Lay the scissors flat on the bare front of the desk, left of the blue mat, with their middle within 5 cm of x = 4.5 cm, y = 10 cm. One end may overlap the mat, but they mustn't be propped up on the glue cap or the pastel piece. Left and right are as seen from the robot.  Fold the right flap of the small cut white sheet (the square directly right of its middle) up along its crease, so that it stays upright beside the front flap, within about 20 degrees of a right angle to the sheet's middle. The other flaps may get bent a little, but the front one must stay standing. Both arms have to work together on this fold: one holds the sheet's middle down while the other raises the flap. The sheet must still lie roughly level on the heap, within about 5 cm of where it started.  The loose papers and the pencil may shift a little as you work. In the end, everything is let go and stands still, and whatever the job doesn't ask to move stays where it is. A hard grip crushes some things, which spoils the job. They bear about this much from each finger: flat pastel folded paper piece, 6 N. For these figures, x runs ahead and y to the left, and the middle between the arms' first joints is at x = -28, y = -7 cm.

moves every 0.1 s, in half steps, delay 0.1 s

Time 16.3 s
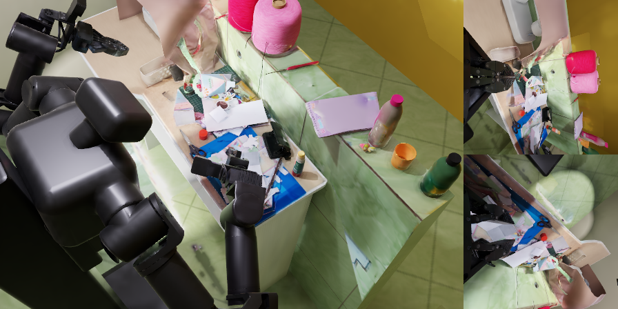C557 R494789431487570571528434570035e493753300 L412756518581557515519499402000e332765452

R542512456507488483495
R542512454512482480495
R539516462507488485500e494468473
R525526470506490487500e491486482
R514528476508488487500
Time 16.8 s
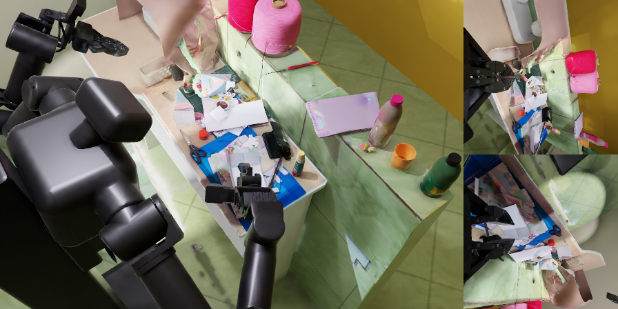C557 R503791421488565575509425566030e493741291 L412756518581557515519499402000e332765452

R515534472506490489500
R514524480506494491500
R507522485503494492500
R502520490501494494500
R501518492501496496500
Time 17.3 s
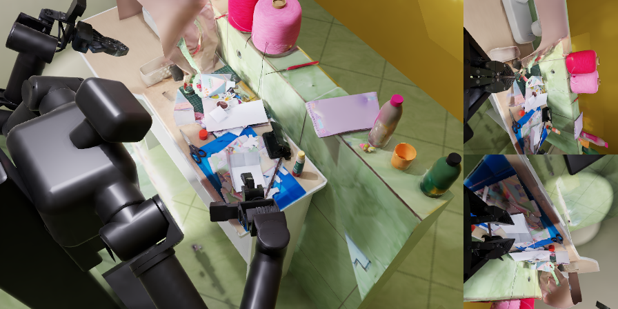C557 R506797417488562578497421562030e492739288 L412756518581557515519499402000e332765452

R497516495503498496500
R497516495503496496500
R497516493
R499514494500498498500
R499512496503498496500
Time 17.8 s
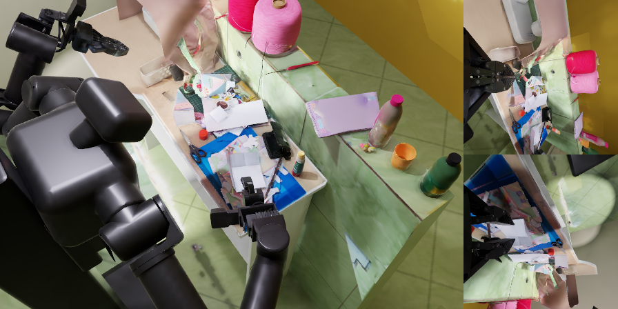C557 R506800416488560579492420560030e492740288 L412756518581557515519499402000e332765452

R496510497
R496506497
R498504498
R498504498
R498502498
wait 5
